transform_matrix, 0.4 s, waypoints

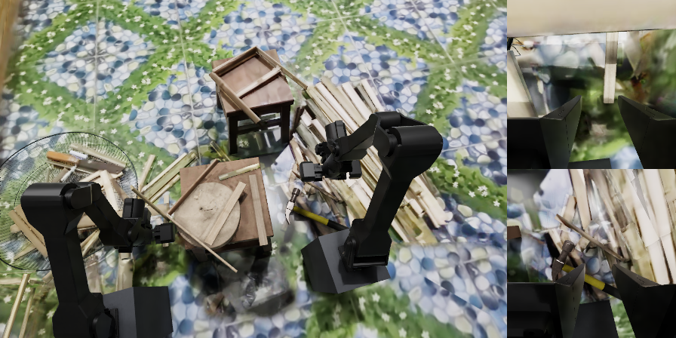R 263 -361 167, 8 -1 -100, -19 -98 0, 34. L 233 251 75, 15 -3 -99, -13 -99 1, 43. Camera 0 -46 1007, 38 -10 -92, -25 -97 0
right matrix: 0.979 -0.186 0.083 0.263 -0.186 -0.983 -0.012 -0.361 0.084 -0.003 -0.996 0.167; gripper: 0.034
left matrix: 0.981 -0.131 0.145 0.233 -0.129 -0.991 -0.025 0.251 0.147 0.006 -0.989 0.075; gripper: 0.043

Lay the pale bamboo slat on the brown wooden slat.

right matrix: 0.979 -0.186 0.083 0.264 -0.186 -0.983 -0.012 -0.361 0.084 -0.003 -0.996 0.167
left matrix: 0.980 -0.140 0.139 0.232 -0.138 -0.990 -0.021 0.246 0.141 0.002 -0.990 0.061; gripper: 0.044
